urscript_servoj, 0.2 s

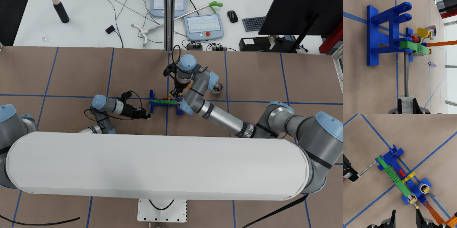R joints 43 -39 95 -103 120 10, 521 -70 240, 1 10 -100, 77 -64 -5, 39. L joints -36 -119 -71 -183 -125 -96, 432 106 107, -2 -81 -58, -1 -58 82, 22. Camera -153 -25 1505, 40 -1 -92, 2 -100 1
servoj([0.7527, -0.6826, 1.6570, -1.8040, 2.0958, 0.1674]) # right
rq_move(142) # right
servoj([-0.6338, -2.0824, -1.2356, -3.1925, -2.1804, -1.6827]) # left
rq_move(191) # left

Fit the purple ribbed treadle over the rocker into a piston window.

servoj([0.8006, -0.7969, 1.8254, -1.9070, 2.1122, 0.6445]) # right
rq_move(141) # right
servoj([-0.6456, -2.1005, -1.2092, -3.2025, -2.1918, -1.6860]) # left
rq_move(254) # left
